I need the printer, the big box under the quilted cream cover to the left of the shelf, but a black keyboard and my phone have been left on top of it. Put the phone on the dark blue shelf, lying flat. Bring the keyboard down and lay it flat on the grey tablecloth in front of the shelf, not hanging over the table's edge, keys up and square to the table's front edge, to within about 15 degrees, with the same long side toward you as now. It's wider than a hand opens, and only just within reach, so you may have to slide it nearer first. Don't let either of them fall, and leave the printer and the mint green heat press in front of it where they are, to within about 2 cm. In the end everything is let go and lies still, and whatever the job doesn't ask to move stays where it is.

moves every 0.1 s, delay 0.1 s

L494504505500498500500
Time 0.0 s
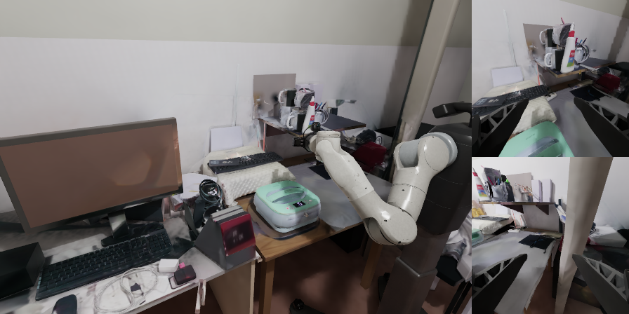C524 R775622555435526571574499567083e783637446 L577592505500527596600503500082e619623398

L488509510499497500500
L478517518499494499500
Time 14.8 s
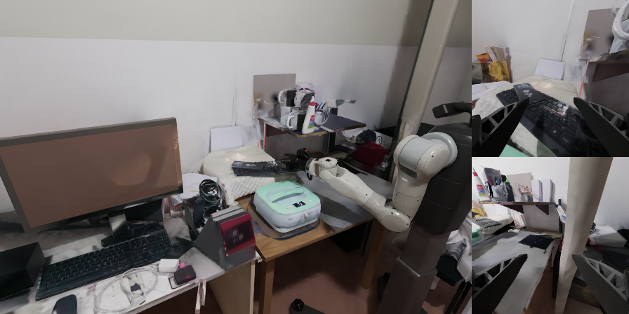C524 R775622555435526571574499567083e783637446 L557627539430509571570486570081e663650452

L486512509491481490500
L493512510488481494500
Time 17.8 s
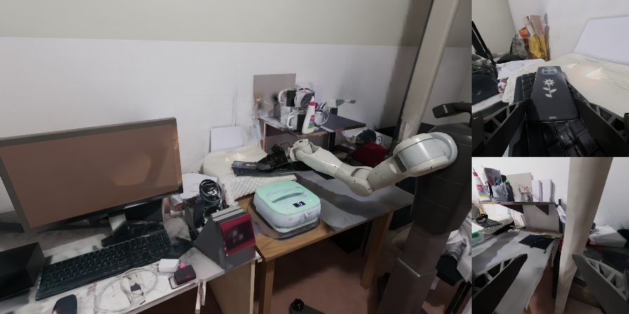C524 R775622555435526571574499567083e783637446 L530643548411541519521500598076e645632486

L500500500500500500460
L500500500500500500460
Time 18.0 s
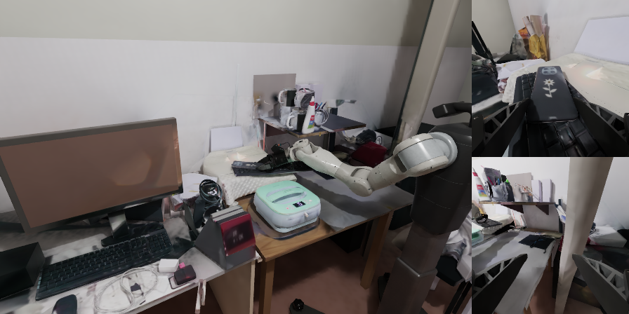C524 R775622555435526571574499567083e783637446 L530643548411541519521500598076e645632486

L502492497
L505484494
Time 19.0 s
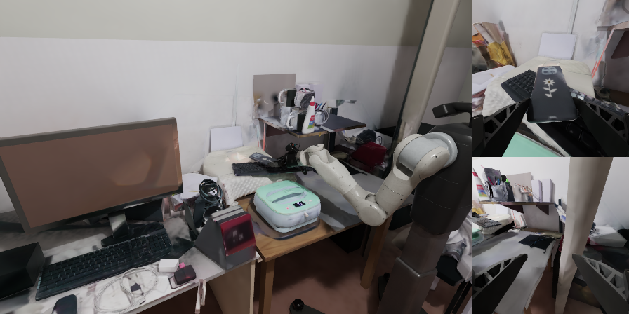C524 R775622555435526571574499567083e783637446 L554633539442538572577498564076e641649448

L549490488502532503490
L552492490501532503490
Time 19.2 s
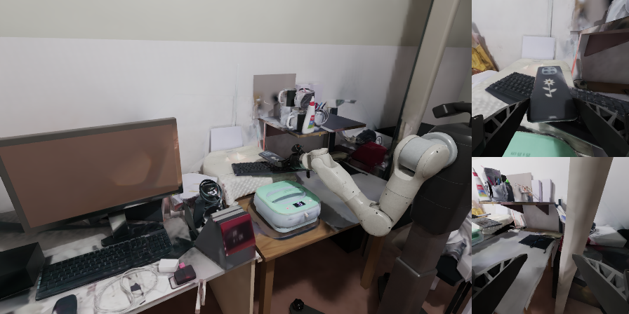C524 R775622555435526571574499567083e783637446 L562632538455536582587498549076e638649437

L558494494501532502490
L562495495501531502490
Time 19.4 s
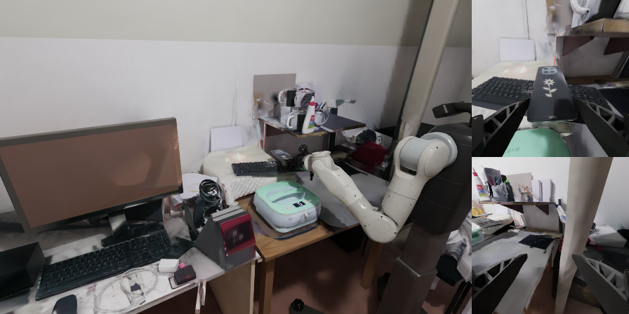C524 R775622555435526571574499567083e783637446 L577630536481534592598499520076e633645424

L564496498501530501490
L565497500501529501490
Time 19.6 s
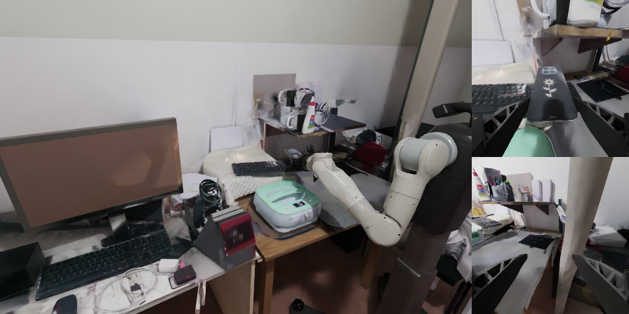C524 R775622555435526571574499567083e783637446 L590629535502533594600499498076e630643418

L566497502501527501490e481484484
L567496502500527500490e479485491
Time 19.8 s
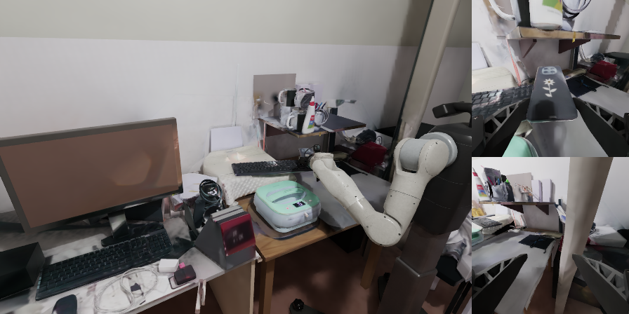C524 R775622555435526571574499567083e783637446 L600629536516533593599500483076e628640415

L565489503500523501490
L563480505500519501490
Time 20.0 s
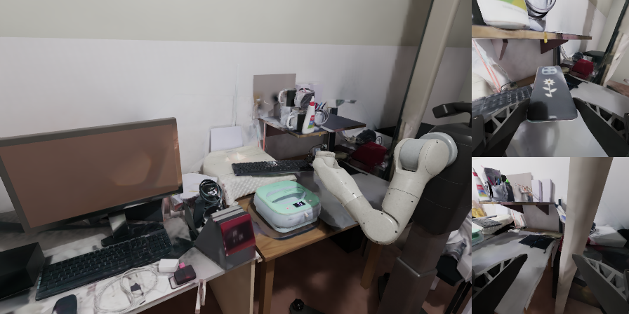C524 R775622555435526571574499567083e783637446 L617627536536533587593499462076e623637414

L560468507500513501490
L555461508500508501490
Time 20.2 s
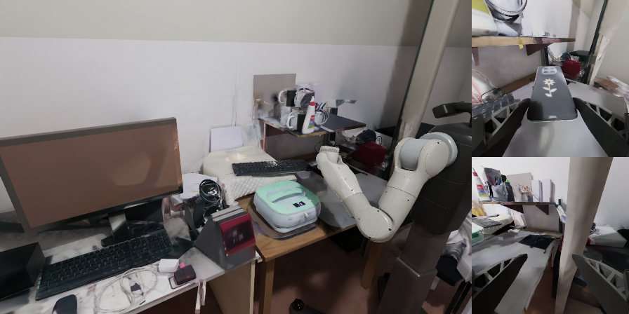C524 R775622555435526571574499567083e783637446 L629622538544535583588499453076e620637418

L552455508500505502490e482497533
L550453508500503502490e459473525
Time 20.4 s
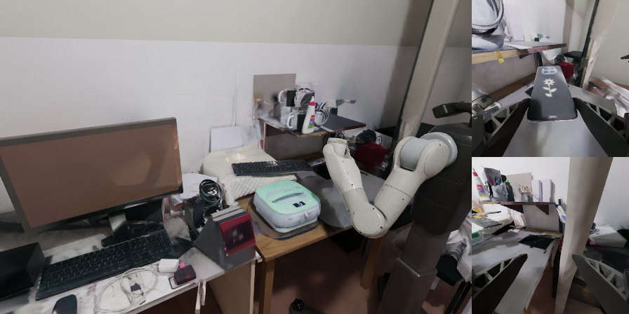C524 R775622555435526571574499567083e783637446 L639613539547535581587498450076e615635424

L549453508500502503490
L550456508498501503490e443438532
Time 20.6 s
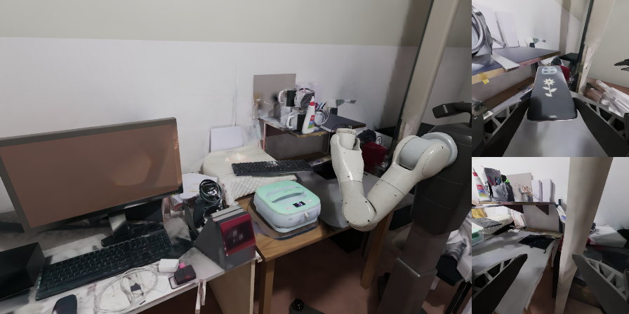C524 R775622555435526571574499567083e783637446 L646606541548535581586499449076e609631428

L549457511498500503490e453439546
L545459514498499504490e467446559
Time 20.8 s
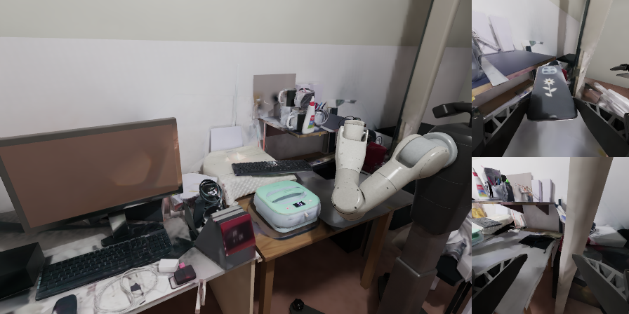C524 R775622555435526571574499567083e783637446 L655598543548536580586498449076e600622434

L531469525498495504490e484461565
L519478534499493503490e498474563
